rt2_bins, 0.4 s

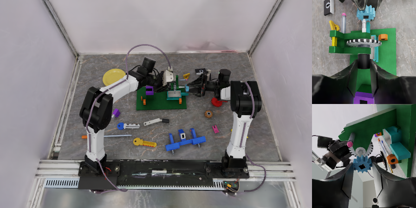R 415 -143 98, 21 98 -8, -32 -1 -95, 40. L 408 -25 112, 16 -81 -57, -98 -5 -21, 24. Camera -160 0 962, 48 4 -88, 2 -100 -3

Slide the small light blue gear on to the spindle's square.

0 128 128 128 128 128 128 255 128 128 128 128 128 128 213
